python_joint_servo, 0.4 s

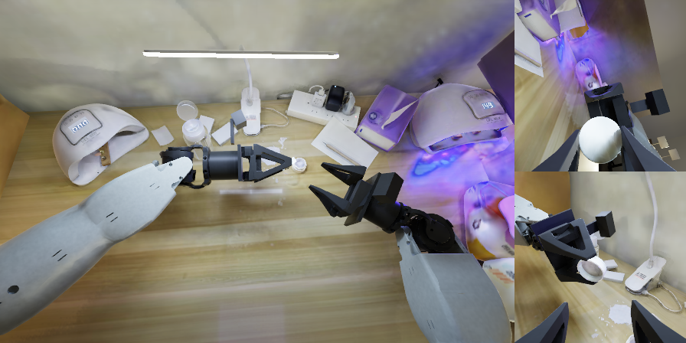R joints 16 -24 -3 95 -25 13 59, 473 -216 125, 53 85 5, 85 -53 3, 50. L joints 25 24 -56 -80 89 36 32, 502 -146 131, 2 -100 -1, -33 -1 94, 32. Camera 309 -84 559, 38 -1 -92, -3 -100 1
right.servo_j([0.276, -0.414, -0.052, 1.659, -0.440, 0.227, 1.031])
right.gripper.move(0.050)
left.servo_j([0.444, 0.420, -0.979, -1.397, 1.553, 0.635, 0.558])
left.gripper.move(0.032)

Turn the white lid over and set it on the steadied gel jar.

right.servo_j([0.183, -0.502, -0.005, 1.588, -0.379, 0.166, 1.094])
right.gripper.move(0.051)
left.servo_j([0.560, 0.433, -1.067, -1.341, 1.311, 0.547, 0.683])
left.gripper.move(0.021)
